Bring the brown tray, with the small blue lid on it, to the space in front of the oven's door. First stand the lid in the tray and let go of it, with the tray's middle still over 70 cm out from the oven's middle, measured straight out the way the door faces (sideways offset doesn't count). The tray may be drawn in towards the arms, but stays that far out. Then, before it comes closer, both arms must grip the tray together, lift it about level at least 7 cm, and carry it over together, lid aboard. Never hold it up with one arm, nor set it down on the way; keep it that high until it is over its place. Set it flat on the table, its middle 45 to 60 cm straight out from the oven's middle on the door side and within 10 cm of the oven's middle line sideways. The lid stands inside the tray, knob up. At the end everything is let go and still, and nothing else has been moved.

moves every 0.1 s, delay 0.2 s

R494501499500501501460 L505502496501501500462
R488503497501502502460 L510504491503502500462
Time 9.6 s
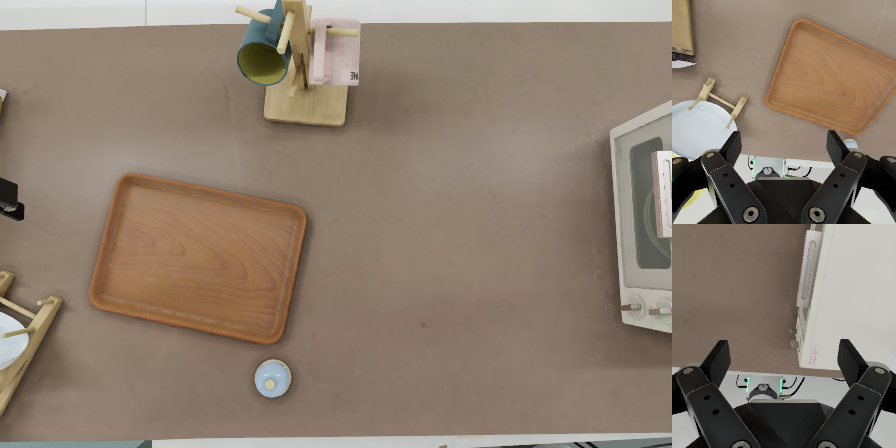C585 R615622273502600492599499510088e609581164 L393643265505598481599498517087e397582159

R473507493501503503460 L522508480505504500463
R460510490502504505468 L533511469507505500478
R441515484502505506484 L548516452508506501492
R429517478503506507491 L557519439510506501500
R418520472504507508500 L564524430511507501500
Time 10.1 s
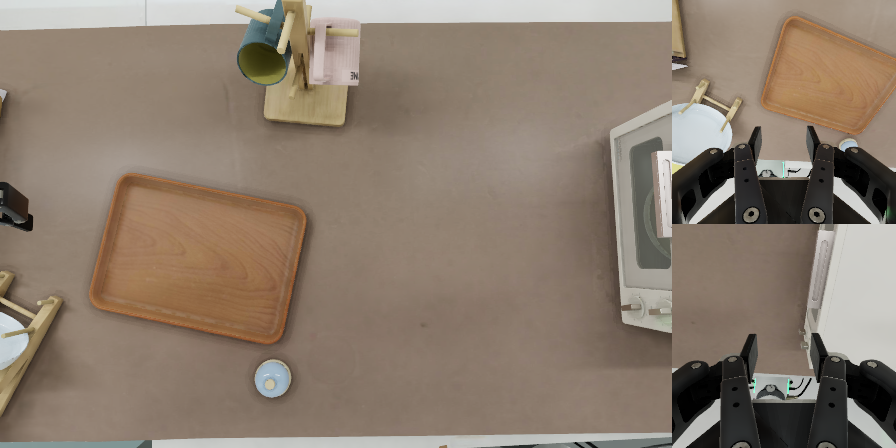C585 R607625273499600491600502508039e608581162 L400647262505599484599497512050e397581152

R412523469504507508500 L565528426512507501500
R411526467504507509500 L564533425513507501500
R412528467504508509500 L563536426513506500500
R414531467504508509500 L563539428513506499500
R416532468504509509500 L561540430512506499500
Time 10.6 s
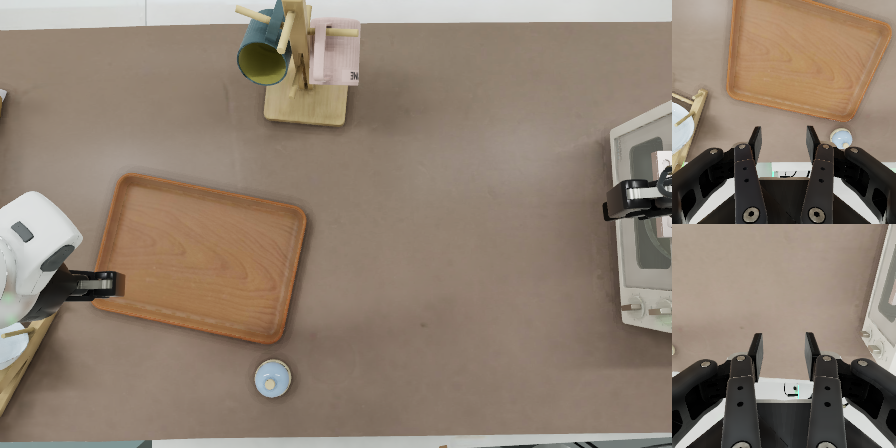C585 R574633264490599495599510500038e606579153 L427656239501600494600499501050e396581128

R417534469503509509500 L559543433512506499500
R418535470503509509500 L557546435511506499500
R419537471503508509500 L554551439511505499500
R420539472503508509500 L552555442510504499500
R422542472503508509500 L545562450509503499500
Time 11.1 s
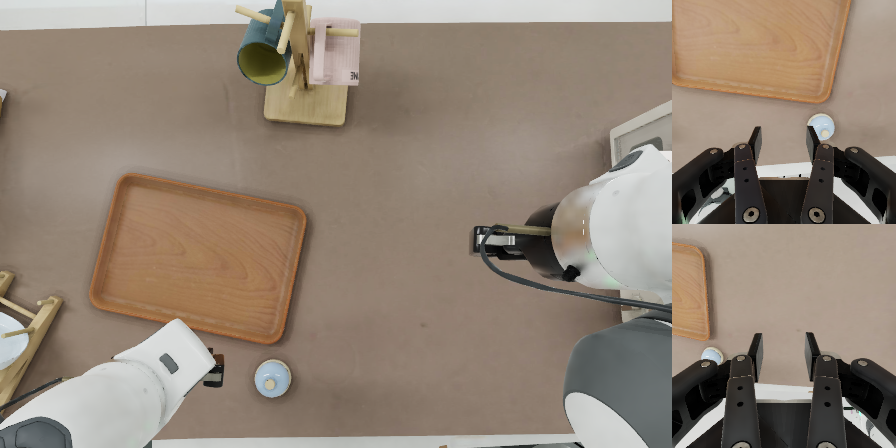C585 R540647255480598499598520492038e604579147 L453673216500600506600500491050e393585111

R423544474503508508500 L539566456507502498500
R426550476502507508500 L527564469505501498500
R427555479501507507500 L519561479
R431563482501506507500 L512548489
R434568485500505506500 L509537493
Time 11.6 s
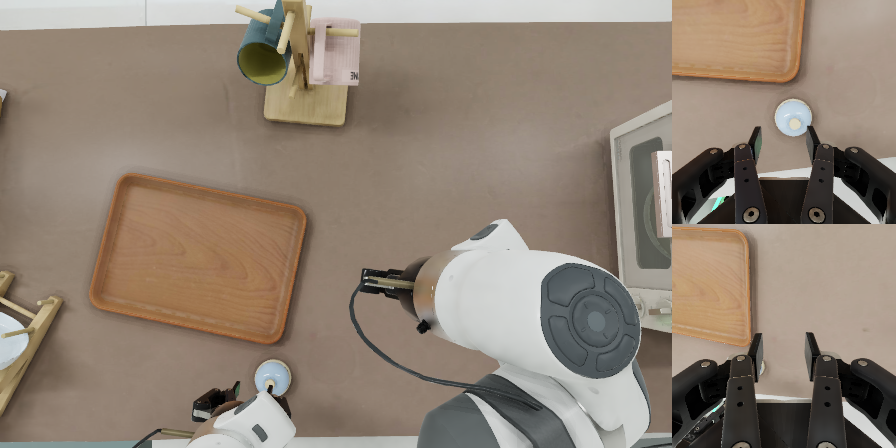C585 R514662245473596505595528486038e601579147 L467694201500599514599501487050e393586109

R444572488499504505500 L507522496
R454574491499503504500 L505511497
R468567496 L504503498
R479560500 L503500499
R488544501 L503503499
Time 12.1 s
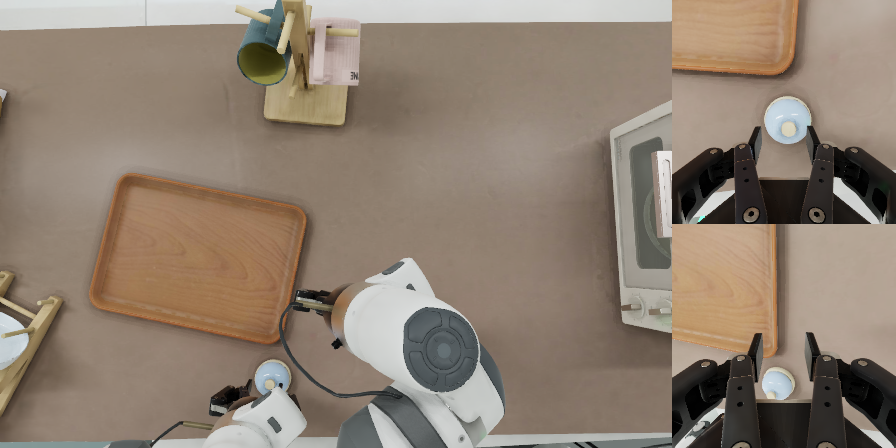C585 R491690238466594506592534481038e593582160 L469706199501599513599501486050e397583116

R492531502 L503508499
R495515501 L502511498
R497505501 L501514498
R498500500 L501512499
R498498501 L501511500
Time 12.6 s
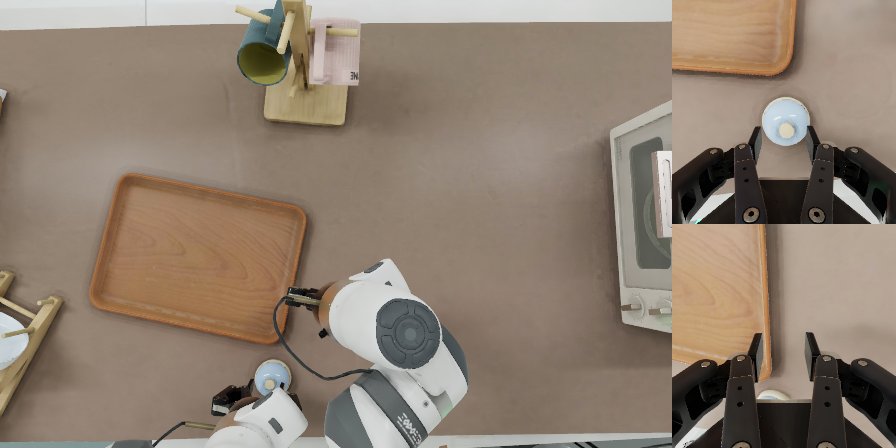C585 R489703238466594505592534480038e588585169 L469708199501599514599501487050e398583117

R498498501 L501508500
R498498501 L500506500
L500504500
L500503500
L500502500
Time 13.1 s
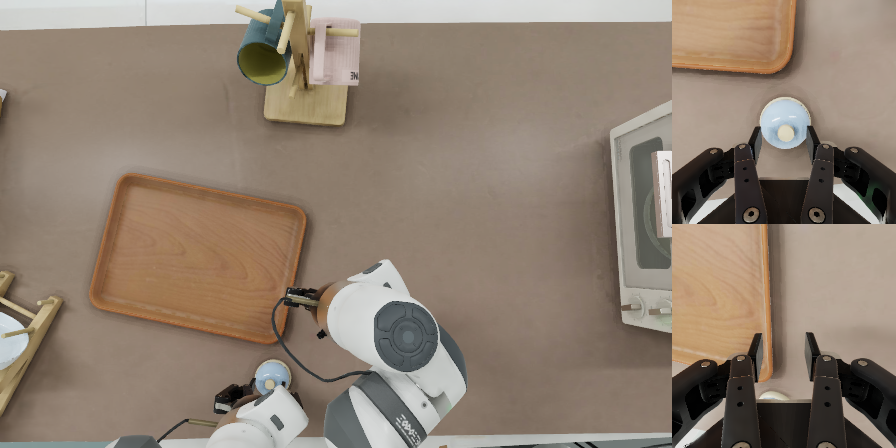C585 R488703238466594506592534480038e588585170 L469710199501599513599500487050e399583118

R502500500 L500502500
R502500500 L500502500
R502500500
R502500500
hold
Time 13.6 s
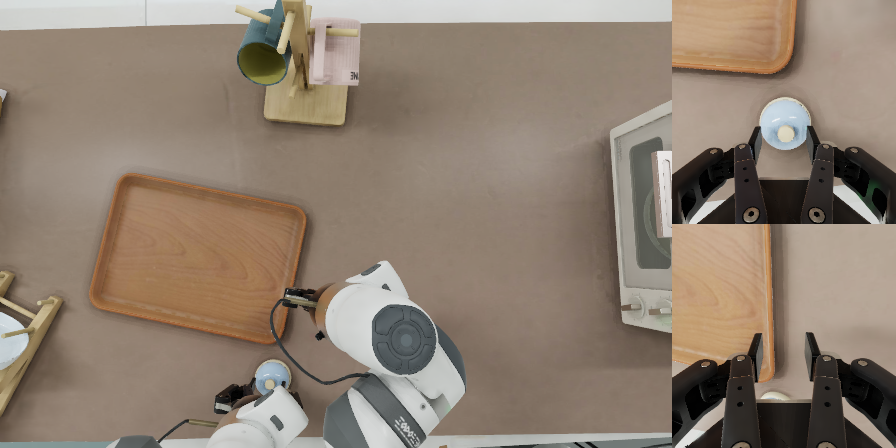C585 R488703238466594507592534480038e588585169 L469711199502599514599500487050e399583118

hold
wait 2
L500500500500500500460
L500500500500500500460
L500500500500500500460
L500500500500500500465
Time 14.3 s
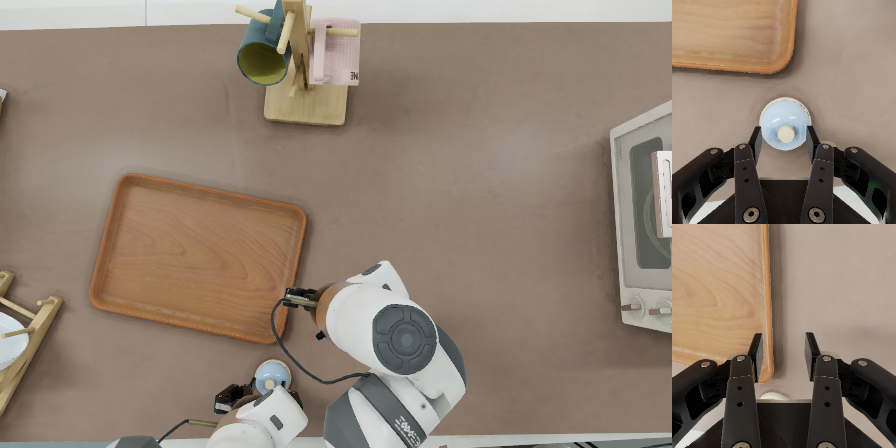C585 R488703238466594507592534480038e588585169 L469711199502599514599500488035e400583118

L500500500500500500480
L500500500499500500482
L500500500499500500483
L500500500499500500483
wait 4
L500493500
L500486500
L500475500
L501463500
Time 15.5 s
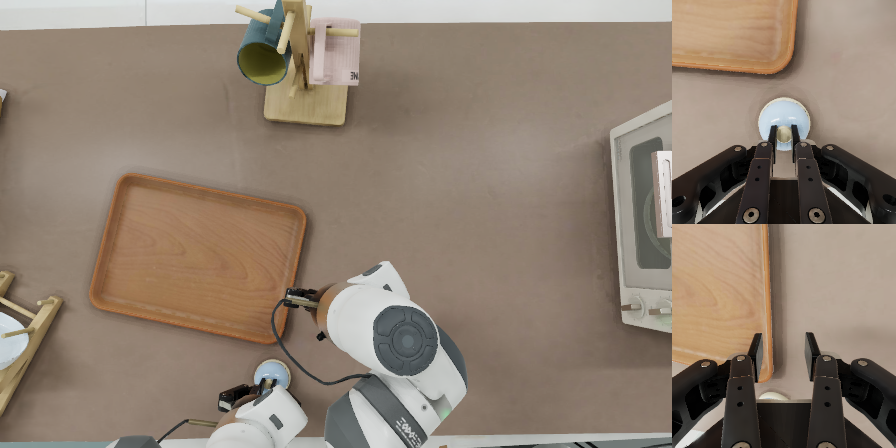C585 R488703238466594507592534480038e588585169 L469711199502599513599500489018e399583118

L501461500
L500462499503502500490
L499472497503502500490
L498480496503502500490
L498486497502502499490
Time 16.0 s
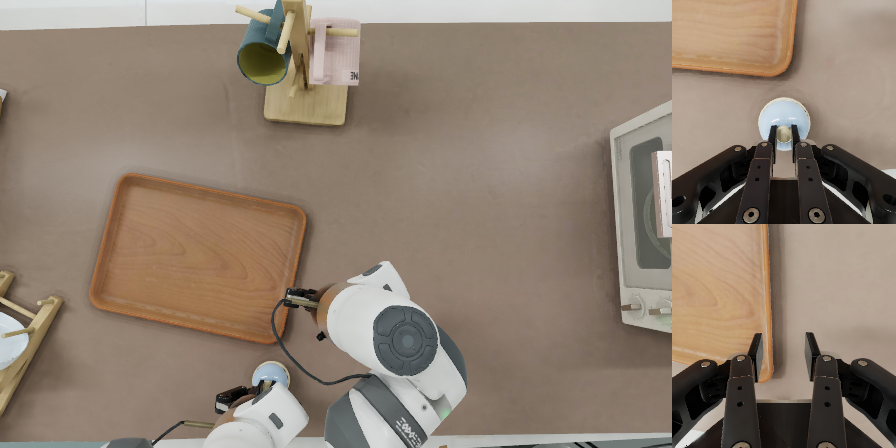C585 R488703238466594507592534480038e588585169 L470703200501599511599500489018e397583116

L498489497
L498490497
L498490497
L498491497
L498493498
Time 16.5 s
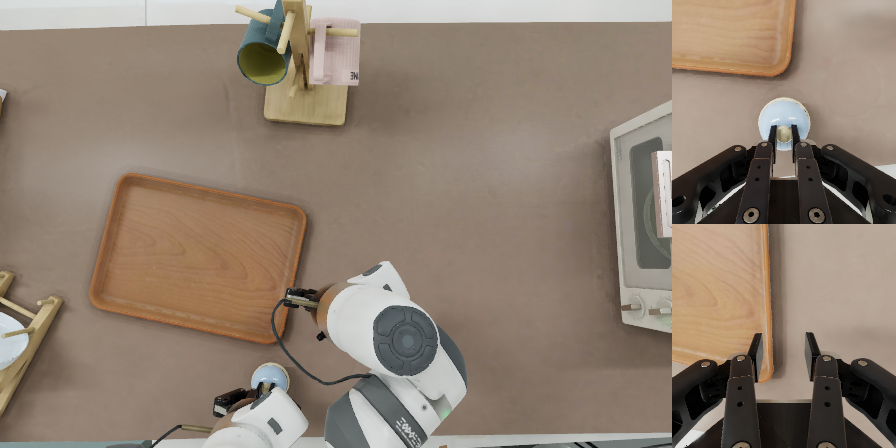C585 R488703238466594507592534480038e588585169 L470701200501599512599500488018e396584113

L497496499
L497500500
L497503500
L498503500
L500503501
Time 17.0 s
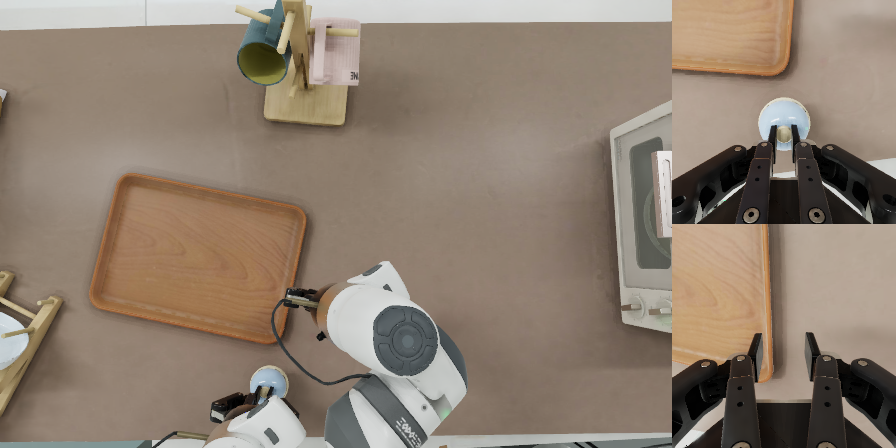C585 R488703238466594507592534480038e588585169 L469699199502599514599500487018e394585111

L501501501
L502501501
L502501501
L502501501
L502501501
L502501501
L502501501
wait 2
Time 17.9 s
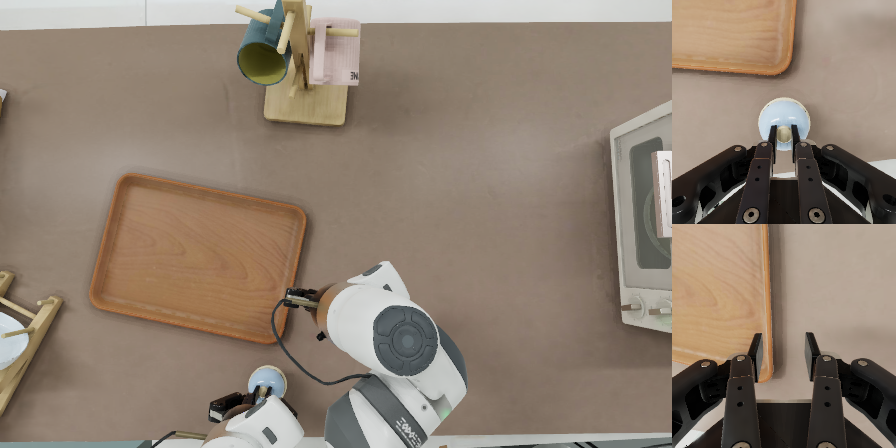C585 R488703238466594507592534480038e588585169 L469699199502599514599500487018e394585111

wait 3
L498501505
L495500510
L488499522
L480498534
L470497551
L463496563
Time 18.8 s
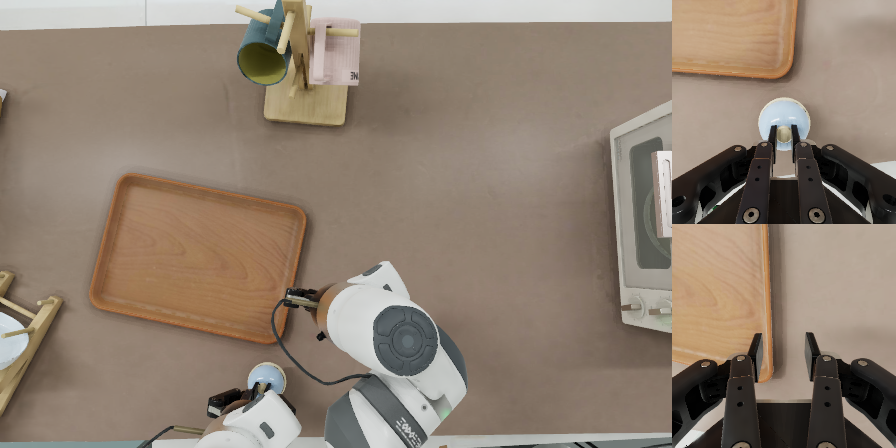C585 R488703238466594507592534480038e588585169 L468699201503599513599498487017e394585112

L458495574
L457494580
L456494584
L457494586
L459498583
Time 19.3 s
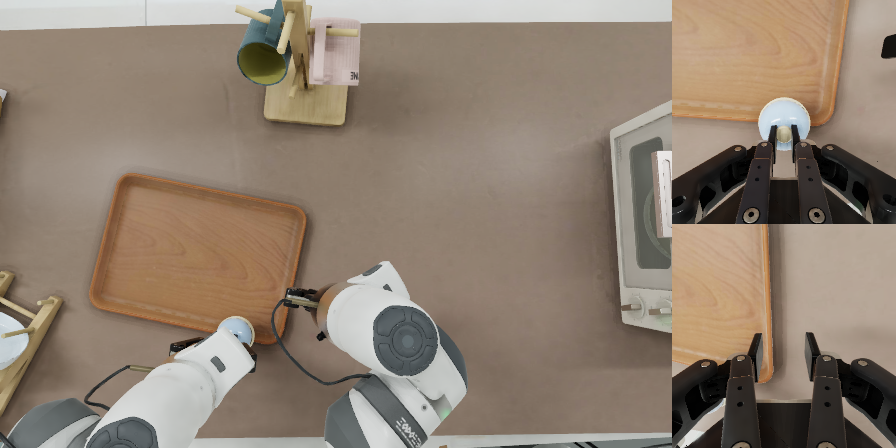C585 R488703238466594507592534480038e588585169 L451697226504599514599498488017e398582122

L461501580500500503490
L470514564500500503490
L477525550
L487527531
L493524519
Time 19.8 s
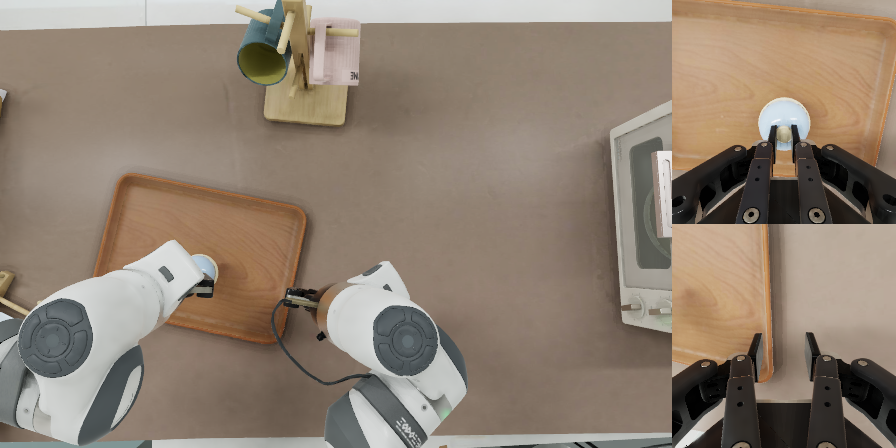C585 R488703238466594507592534480038e588585169 L436699251504599514599498489017e402580140

L496512512
L496502509
L495496508
L495494508
L495499507
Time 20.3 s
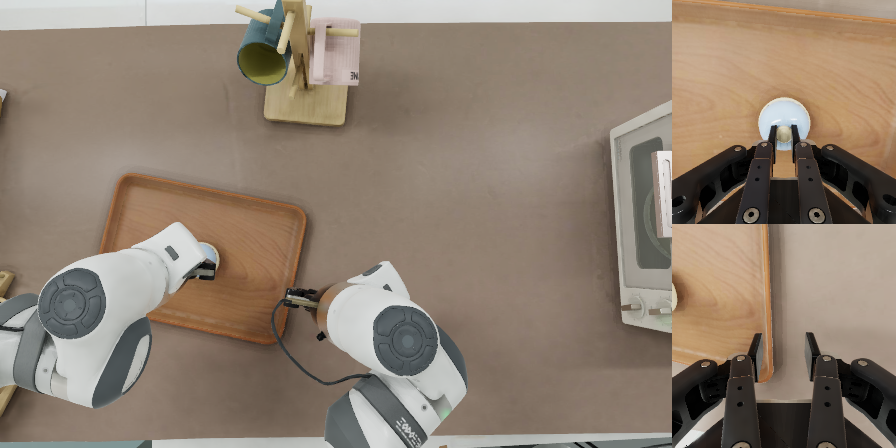C585 R488703238466594507592534480038e588585169 L436707254504599513599498488017e403580150

L495505506
L496509503
L498512502
L499512502
L499511501
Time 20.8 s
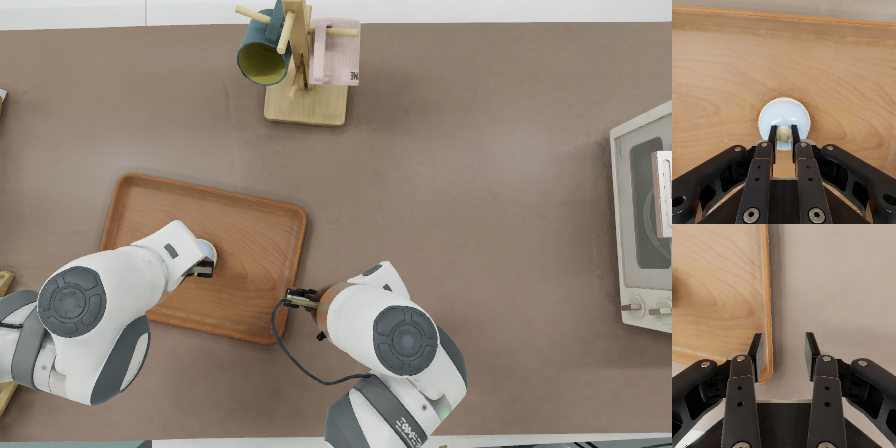C585 R488703238466594507592534480038e588585169 L435707255502599514599500487017e403580151

L499509501
L498507501
L498505501
L498503500
L498502500
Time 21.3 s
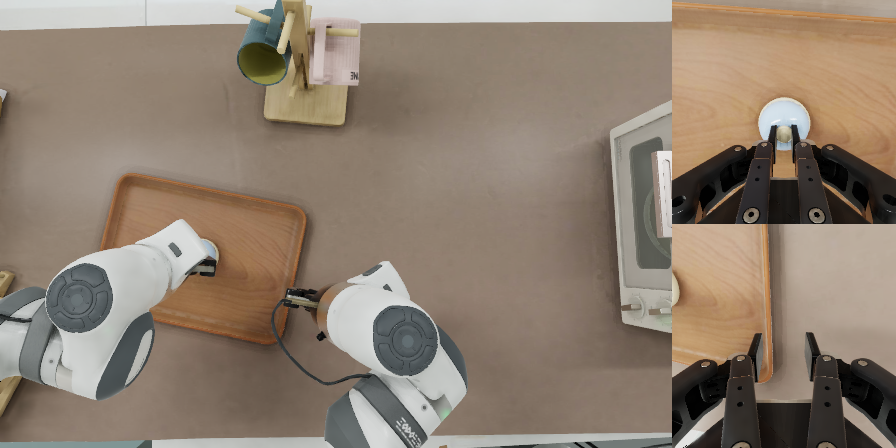C585 R488703238466594507592534480038e588585169 L435710256502599514599500486017e403581153

L498502500
L499502500
L500502500
hold
hold
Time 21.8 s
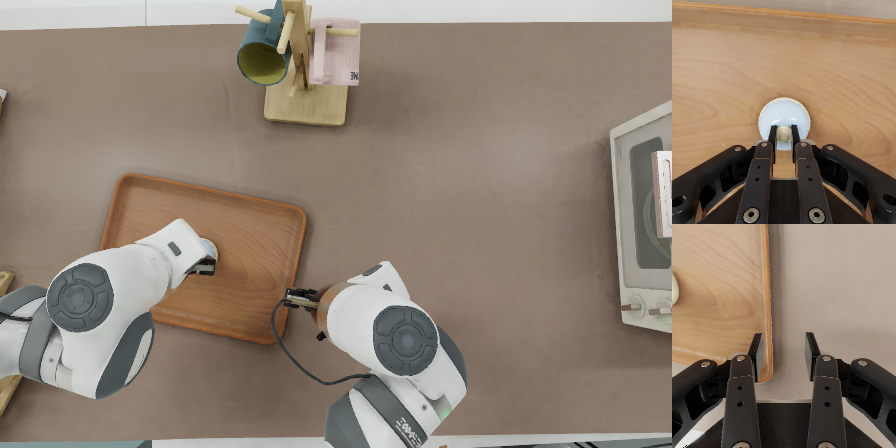C585 R488703238466594507592534480038e588585169 L434710256502599514599500488017e403581153

hold
hold
hold
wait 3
L500500499499500500521
L500499500500500500521
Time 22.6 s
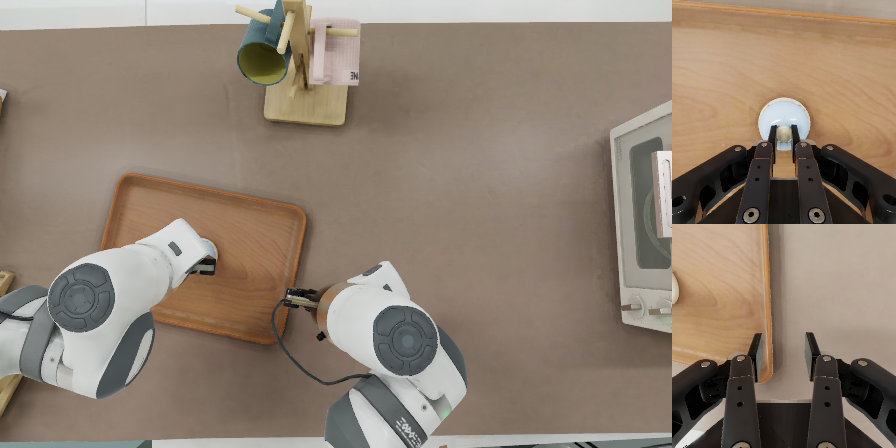C585 R488703238466594507592534480038e588585169 L434710256502599514599500488017e403581154

L500498500500500500521
L500498500500500500513
L499492500
L499487500
L494475502499501498500
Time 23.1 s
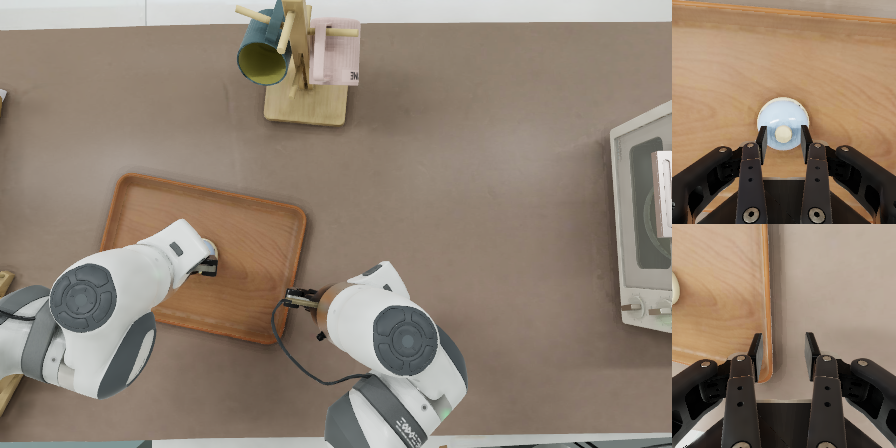C585 R488703238466594507592534480038e588585169 L435710256502599514599500488038e403581153

L489463504497501497500
L470465512495502493500
L453471520494503490500
L439483526492505488500
L433492529491505486500
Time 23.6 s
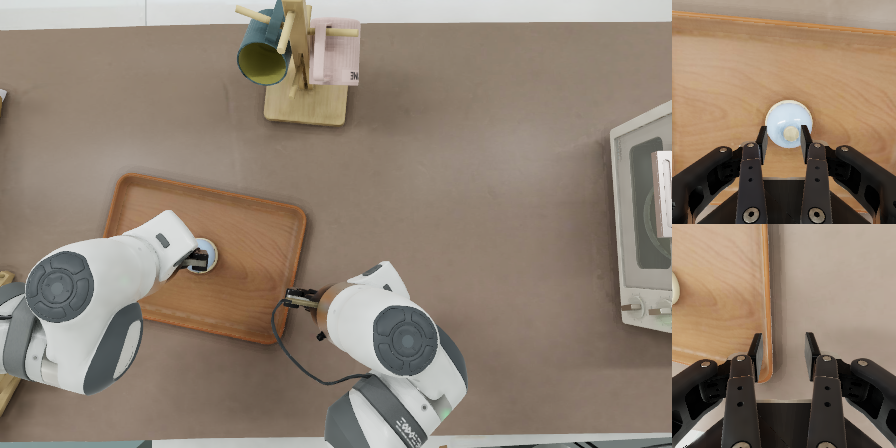C585 R488703238466594507592534480038e588585169 L429704259506599512599496487038e402581153

L436497533490506485500
L440501537490506484500
L444504540491506485500
L447506541492506485500
R497501501 L463516535493506487500
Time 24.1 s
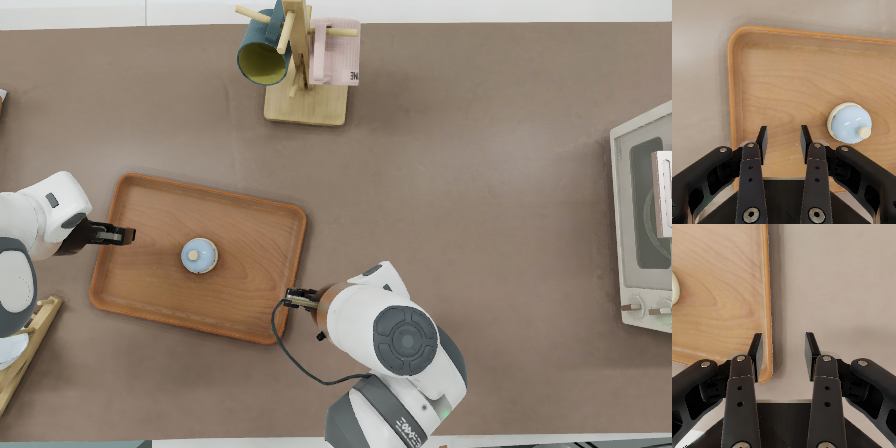C585 R488703238466594507592534480038e588585169 L400703268521598501597479484038e397583162

R494502501 L479525528495505489500
R487506503 L497525519497504491500
R481510504 L508520512499503493500
R476519505 L510507508500503495500
R474527507 L509496507501502496500
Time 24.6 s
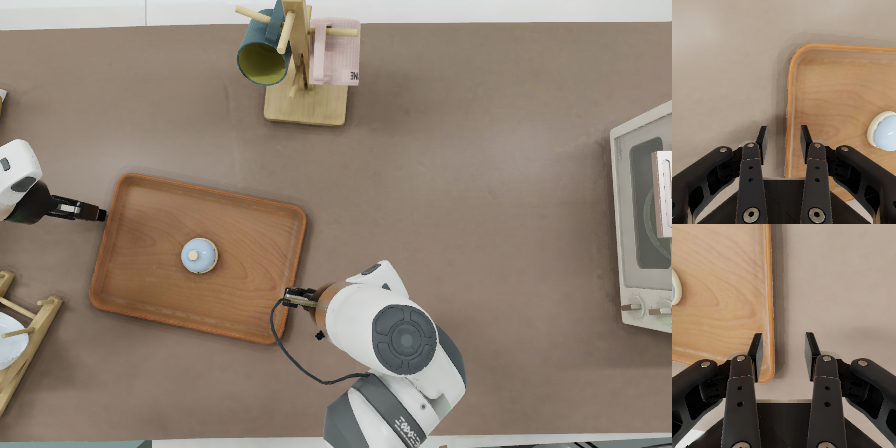C585 R486703238466594506592535481038e587586171 L389714275530595492594469483038e393589178

R478530507 L508490507502502496500
R481530508 L507488506502502496500
R484526507 L509494505502502496500
R487521506 L510499504502502496500
R488516505 L510503502502502497500
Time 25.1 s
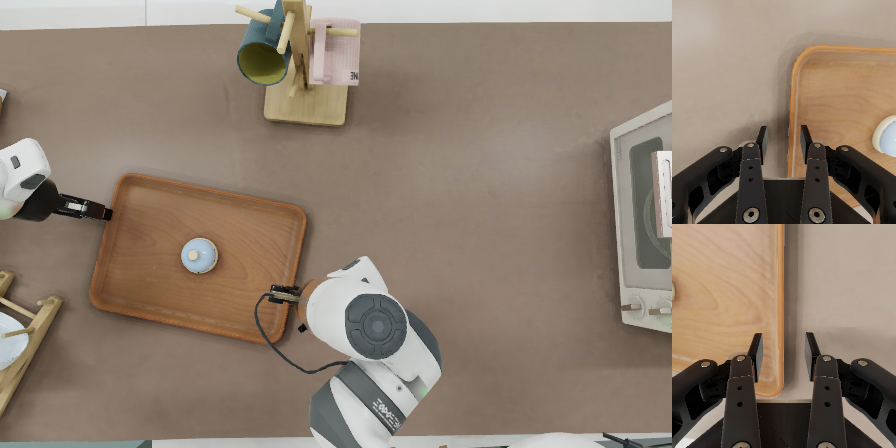C585 R481712239467594504592534481038e583590178 L390715276531595492593468483038e393591181

R489513505 L509507501501501497500
R490511505503501500500 L508508501501501497500
R491510504503501500500 L507508501
R492508504 L506506502
R492507503502502500500 L506504502
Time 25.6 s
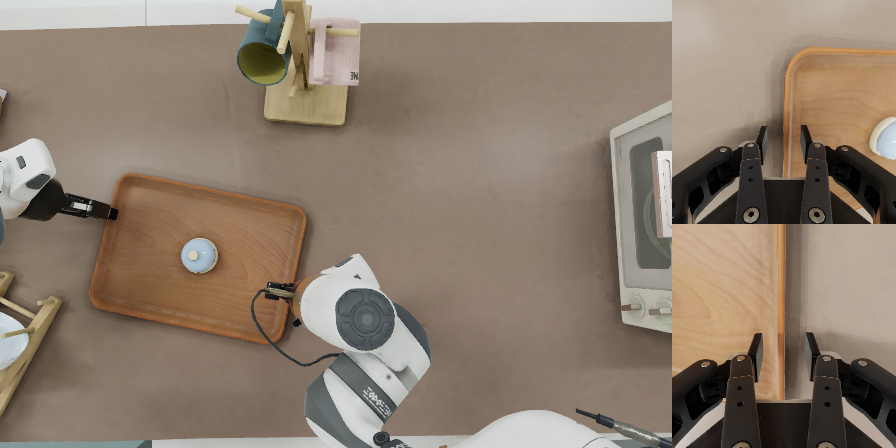C585 R479717240467594504592533482038e580593181 L391717276532594491593467482038e393591182

R493506503502502500500 L506502502
R493505503503502500500 L505501502
R494504503503502500500 L505500502
R494503503503502501500 L504500502
R494502503 L504499502
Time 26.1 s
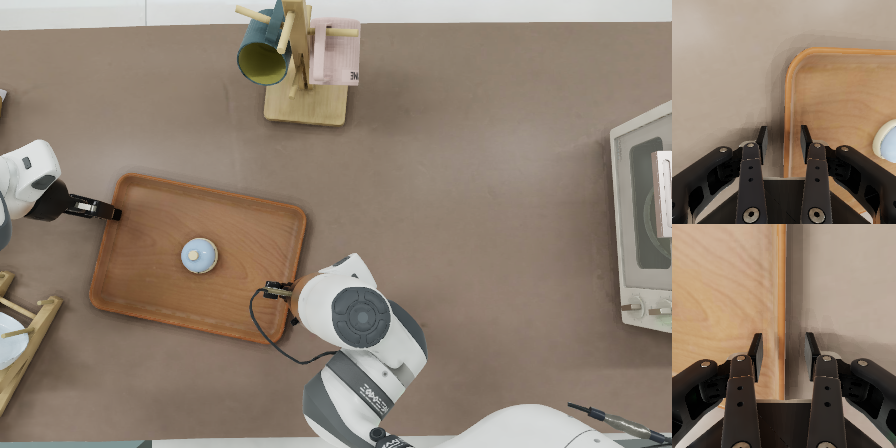C585 R478718240467594504592533481038e579594182 L392719276532594491593467482038e393592183

R495502503 L504499501
R496503501 L503499501
R497502500
hold
hold
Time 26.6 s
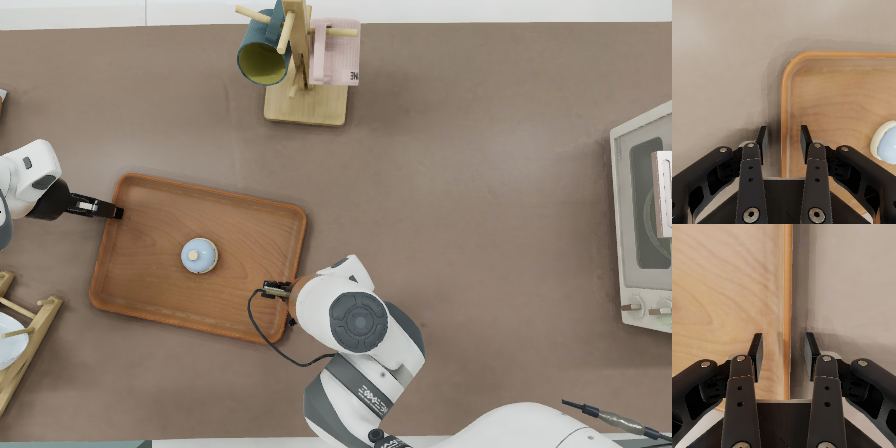C585 R477719240466594507592534481038e578594183 L393719277534594493592465481038e393592183

hold
hold
hold
hold
hold
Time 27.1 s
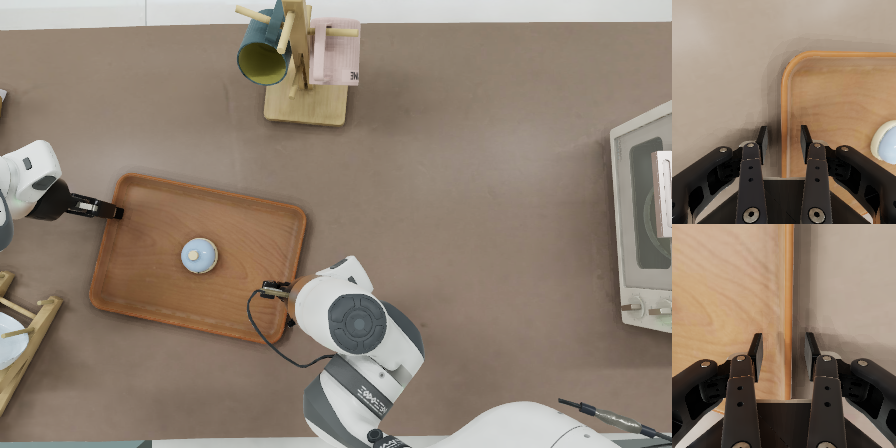C585 R477719240466594507592535480038e578595183 L393719277534594493592466481038e394592183

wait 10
R501500500500500499462 L500499499500500500462
R501500500500500499462 L500500499500500500462
R501500500500500499463 L500500499500500500462
R501500500499500500479 L500500499500500500477
R500499500500500500492 L502500499500500500492
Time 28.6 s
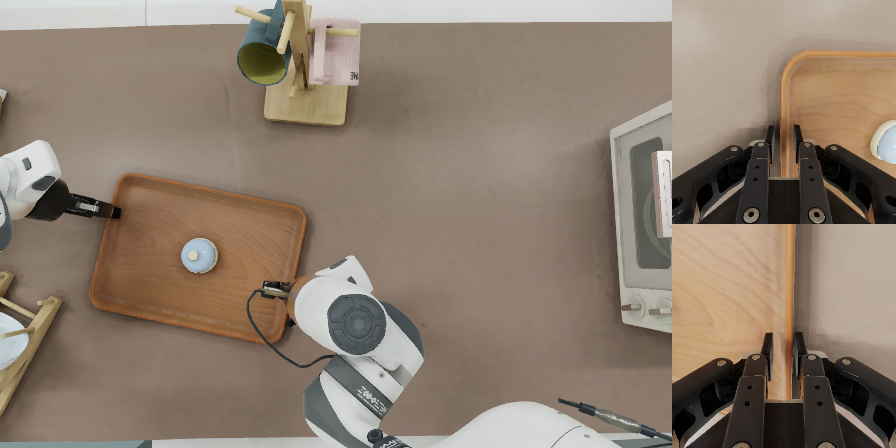C585 R477719241466594507592534481014e578595183 L393719277534594493592466481016e394592183

R500499500499500500492 L502500499500500500492
R500499500499500500492 L502500499500500500492
L502500499
L502500499
L502500499
L502500499
R499495500 L502496500
R499492500 L502492500
R499482500 L502483500
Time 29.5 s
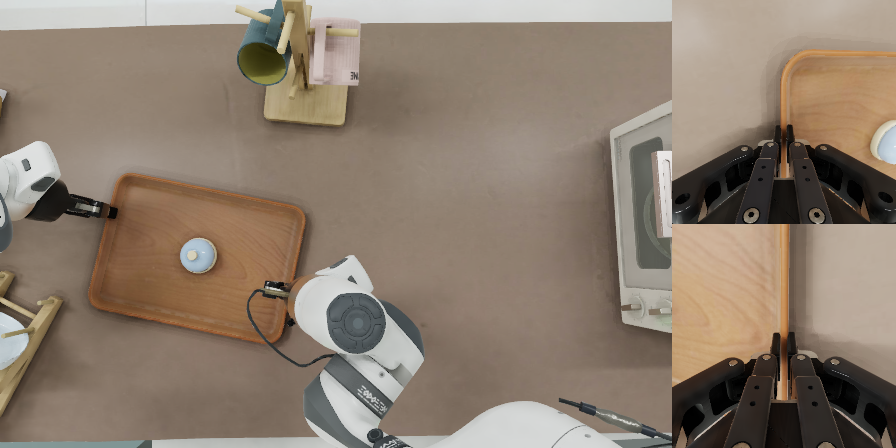C585 R477719240467594507592534481008e578594183 L393719276534594493592466481008e394591183

R499474500 L501474500
R498462499 L501462499
R498453498 L500453498
R497447498 L499447497
R496445498 L499444498497500501492
